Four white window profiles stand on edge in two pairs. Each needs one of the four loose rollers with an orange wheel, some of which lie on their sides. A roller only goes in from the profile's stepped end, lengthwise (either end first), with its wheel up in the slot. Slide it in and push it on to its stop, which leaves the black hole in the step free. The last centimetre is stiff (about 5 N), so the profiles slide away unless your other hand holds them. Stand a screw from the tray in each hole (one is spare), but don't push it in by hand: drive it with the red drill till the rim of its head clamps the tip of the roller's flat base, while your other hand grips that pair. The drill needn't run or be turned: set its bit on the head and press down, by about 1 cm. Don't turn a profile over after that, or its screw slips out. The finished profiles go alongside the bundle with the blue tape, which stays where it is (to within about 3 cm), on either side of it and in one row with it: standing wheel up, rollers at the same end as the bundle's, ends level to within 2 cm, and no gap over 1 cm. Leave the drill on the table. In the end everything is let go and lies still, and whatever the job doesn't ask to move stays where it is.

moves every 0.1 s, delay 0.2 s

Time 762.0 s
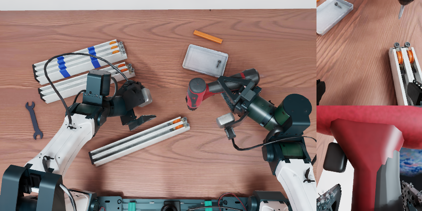C570 R539663323427508567482402492061 L494697320576558528529507405081

L516517478493492504500
L513519481494492504500
L505515490496492504500
L501517495496492504500
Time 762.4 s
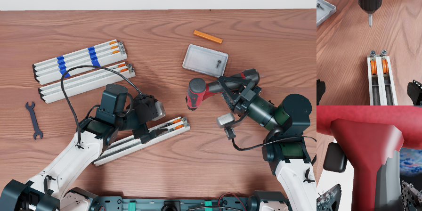C570 R539663323427508567482402492061 L502699310576559526530504405081

L499518498497493504500
L500520496497494504500
L499522495496495504500
L499522496496495504500
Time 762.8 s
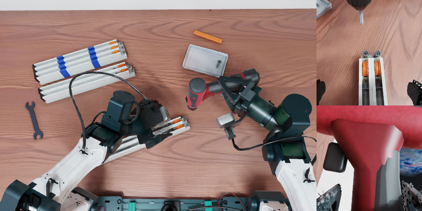C570 R539663323427508567482402492061 L504701308576560527532503405081

L497519497496496504500
L497518498496496504500
L496519499497496504500
L496521499497496504500
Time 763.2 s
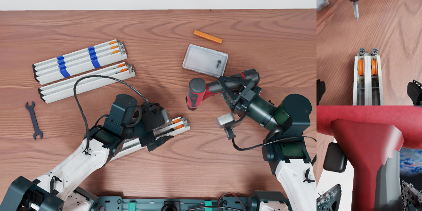C570 R539663323427508567482402492061 L505704307575560527533502406081

L496520498497496504500
L496517498497496504500
L496514498497496504500
L497512499498497504500
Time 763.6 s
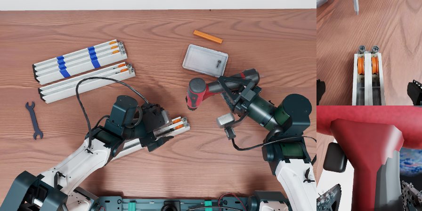C570 R539663323427508567482402492061 L505707307575560527533501406081

L497512499498497504500
L497512499498497504500
L497511499498497504500
L497511499498497504500
L497511499498497504500
L497511499498497504500
L497511499498497504500
L497509499498497503500
L497507500499497502500
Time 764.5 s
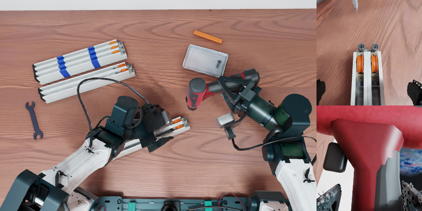C570 R539663323427508567482402492061 L505708307574561527534501406081

L498504500
L499503500
hold
hold
